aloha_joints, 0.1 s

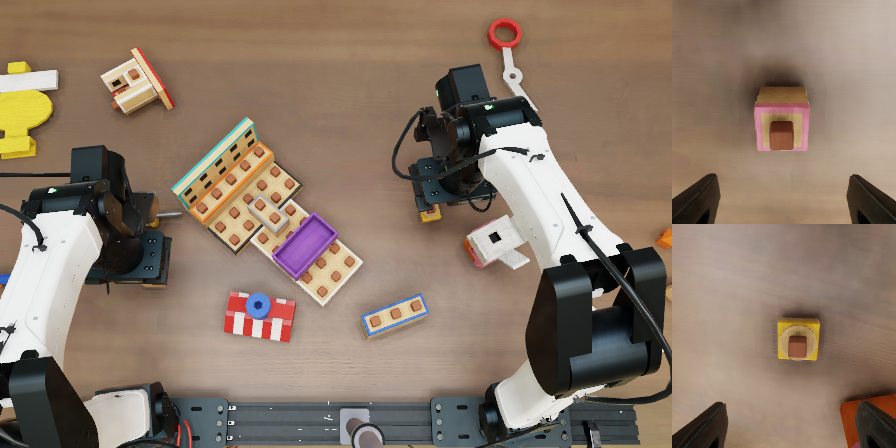R joints 12 102 76 -62 -5 1, 322 -166 94, 2 9 -100, 19 -98 -8, 65. L joints 7 82 51 -62 -1 7, 211 275 76, -6 1 -100, 0 -100 -1, 63. Camera 32 -2 896, 29 -1 -96, 0 -100 1
[0.121, 1.438, 0.897, -1.083, -0.013, 0.122, 0.66, 0.204, 1.785, 1.333, -1.079, -0.092, 0.010, 0.68]

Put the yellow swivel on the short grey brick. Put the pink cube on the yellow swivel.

[0.135, 1.426, 0.849, -0.988, 0.003, 0.135, 0.66, 0.242, 1.850, 1.354, -1.070, -0.004, 0.049, 0.68]
